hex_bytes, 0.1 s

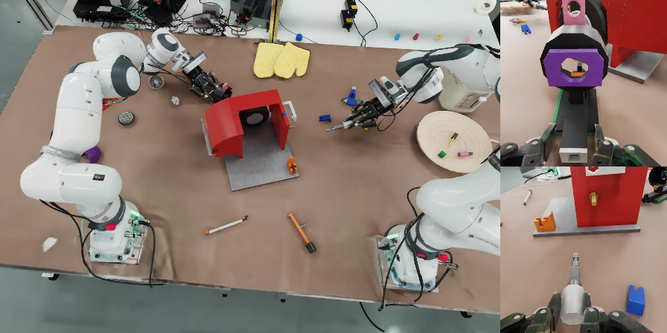R 416 1024 706, -77 58 -26, -29 5 96, 24. L -149 1091 897, 68 50 -54, -63 0 -78, 44. Camera 1110, 1 90 44, 100 -1 0

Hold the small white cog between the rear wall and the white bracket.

800800800800800800FEF80C7FD7758008008007AB
